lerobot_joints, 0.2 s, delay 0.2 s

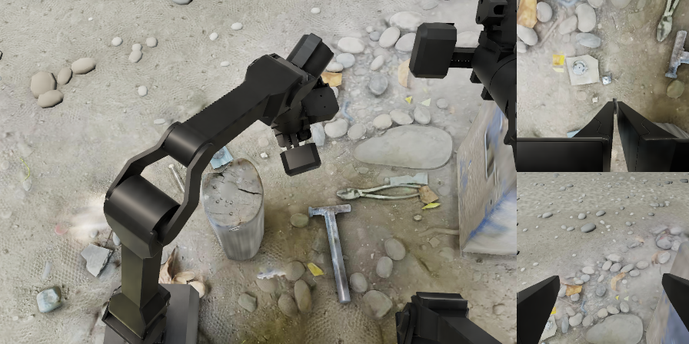R joints -1 69 80 -42 1 0, 359 -239 383, 86 -3 -51, -3 -100 1, 86. L joints -35 113 86 -49 3 39, 345 -19 106, 17 -18 -97, -95 -29 -11, 2. Camera -39 28 881, 36 2 -93, 3 -100 -1
{"right_j1.pos": -0.8, "right_j2.pos": 68.8, "right_j3.pos": 80.0, "right_j4.pos": -41.9, "right_j5.pos": 0.8, "right_j6.pos": -0.1, "right_grip.pos": 100, "left_j1.pos": -34.9, "left_j2.pos": 113.1, "left_j3.pos": 85.8, "left_j4.pos": -49.0, "left_j5.pos": 2.6, "left_j6.pos": 38.7, "left_grip.pos": 3}

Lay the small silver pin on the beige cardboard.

{"right_j1.pos": -0.8, "right_j2.pos": 68.8, "right_j3.pos": 80.0, "right_j4.pos": -41.9, "right_j5.pos": 0.8, "right_j6.pos": -0.1, "right_grip.pos": 100, "left_j1.pos": -32.3, "left_j2.pos": 128.4, "left_j3.pos": 85.8, "left_j4.pos": -31.8, "left_j5.pos": 1.7, "left_j6.pos": 17.0, "left_grip.pos": 2}
